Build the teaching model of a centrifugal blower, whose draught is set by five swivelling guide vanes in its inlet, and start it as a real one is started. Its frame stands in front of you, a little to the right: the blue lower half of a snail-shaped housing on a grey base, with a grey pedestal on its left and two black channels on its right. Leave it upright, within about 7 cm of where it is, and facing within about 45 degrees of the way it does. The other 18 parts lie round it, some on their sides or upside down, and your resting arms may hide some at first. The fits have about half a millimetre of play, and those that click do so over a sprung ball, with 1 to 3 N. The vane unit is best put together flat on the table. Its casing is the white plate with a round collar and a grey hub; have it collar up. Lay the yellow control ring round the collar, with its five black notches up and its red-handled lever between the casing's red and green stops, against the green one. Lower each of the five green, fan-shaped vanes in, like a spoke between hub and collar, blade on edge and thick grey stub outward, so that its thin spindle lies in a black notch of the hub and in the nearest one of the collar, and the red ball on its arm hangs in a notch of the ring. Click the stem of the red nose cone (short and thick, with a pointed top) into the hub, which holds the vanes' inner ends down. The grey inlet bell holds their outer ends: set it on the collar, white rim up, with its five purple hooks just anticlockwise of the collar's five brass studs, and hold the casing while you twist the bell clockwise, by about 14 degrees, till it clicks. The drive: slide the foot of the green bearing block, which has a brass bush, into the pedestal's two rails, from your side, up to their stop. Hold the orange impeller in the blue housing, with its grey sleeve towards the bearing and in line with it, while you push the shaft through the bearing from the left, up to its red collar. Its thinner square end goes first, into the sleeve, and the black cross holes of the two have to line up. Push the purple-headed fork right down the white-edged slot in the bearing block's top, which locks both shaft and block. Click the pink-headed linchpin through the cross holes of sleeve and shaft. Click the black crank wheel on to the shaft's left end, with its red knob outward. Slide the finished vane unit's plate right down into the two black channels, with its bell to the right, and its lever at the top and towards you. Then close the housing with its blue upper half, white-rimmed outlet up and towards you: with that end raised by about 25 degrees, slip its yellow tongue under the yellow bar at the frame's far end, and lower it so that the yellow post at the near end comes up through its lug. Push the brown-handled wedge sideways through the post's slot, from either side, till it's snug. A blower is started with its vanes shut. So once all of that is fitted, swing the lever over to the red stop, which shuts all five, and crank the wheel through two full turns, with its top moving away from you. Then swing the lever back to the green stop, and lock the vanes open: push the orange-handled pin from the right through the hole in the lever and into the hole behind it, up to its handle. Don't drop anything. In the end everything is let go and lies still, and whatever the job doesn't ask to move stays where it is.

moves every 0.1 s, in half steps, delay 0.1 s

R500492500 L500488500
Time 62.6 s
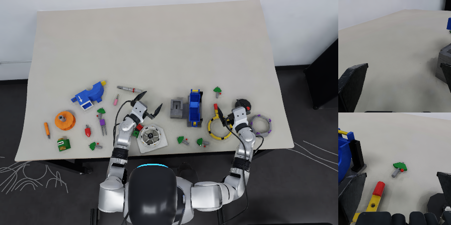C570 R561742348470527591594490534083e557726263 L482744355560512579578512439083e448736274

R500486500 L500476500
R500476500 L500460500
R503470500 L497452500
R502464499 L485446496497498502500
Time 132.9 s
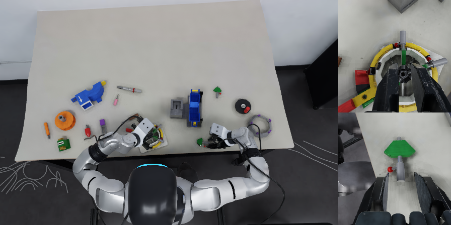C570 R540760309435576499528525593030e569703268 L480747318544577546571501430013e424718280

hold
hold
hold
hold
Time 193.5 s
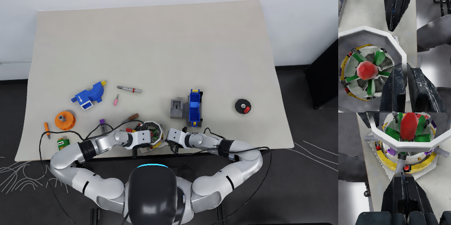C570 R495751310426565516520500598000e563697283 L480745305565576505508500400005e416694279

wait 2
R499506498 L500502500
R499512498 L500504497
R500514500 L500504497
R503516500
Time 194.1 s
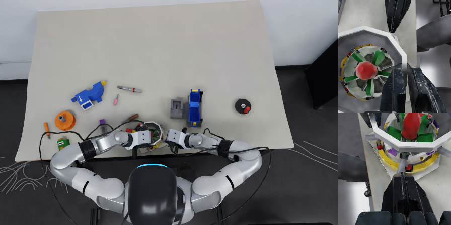C570 R495753310426565515520500598000e563698283 L480746304565576504508499400005e416694279

R503516500 L502502499
R500514500
R500514500 L500504500
R500516500 L500504500
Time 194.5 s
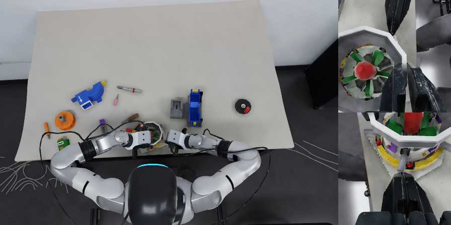C570 R495755310425565514519500598000e562700284 L480746304565576504508499400005e416695279

R501516502 L500506500
R503516500 L500508500
R503516500 L500510500
R502516499 L500510500
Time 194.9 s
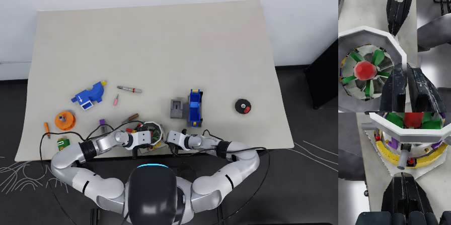C570 R495758310425565515519500598000e562702284 L480747305565576505508500400005e416695280

R500516500 L500510500
R500516500 L500510500
R501516502 L500510500
R503510500 L499510498
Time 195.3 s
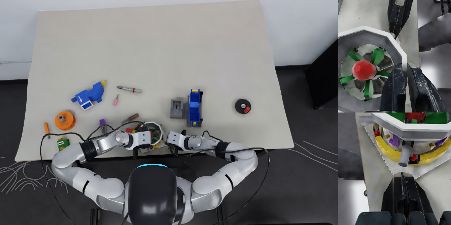C570 R494760310425564515519500598000e561703284 L480749305565576505508500400005e416696280

R504508499 L499506498
R506506498 L499504498
R506506498 L499504498
R506508498 L499504498
R506508498
R506506498
R506506498
R506506498
R504506499
R503506498
R503504498
R504504499 L496500498500506500496
R504506499 L496500498500510500496
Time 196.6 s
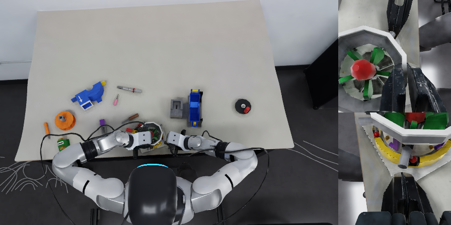C570 R494760310424564515519500598000e561704284 L480749305565576504507500400005e416696280

R504506499 L496500498500514500496
R504504499499498498500 L493500497501514502496
R503504500 L493500497501516502496
R504504502 L494500499500516500496
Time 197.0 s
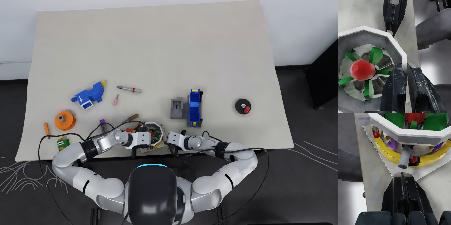C570 R494760310424564515519500598000e561704284 L479749305565576500499501400005e416696280

R504504502 L494500499498516501496
R504504502500498497500 L493500500500516500496
R504504502 L492500499501516502496
R504504502 L493500500501516502496
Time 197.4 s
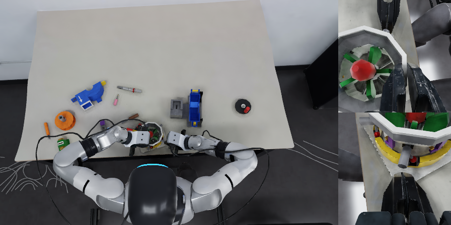C570 R494760310424563514518500598000e561704284 L478749305565576493489500401005e417697281

R504504502500498497500 L493500500500514500496
R505504504 L491500501500514500496
R505504504 L496500501500510500496
R502504503
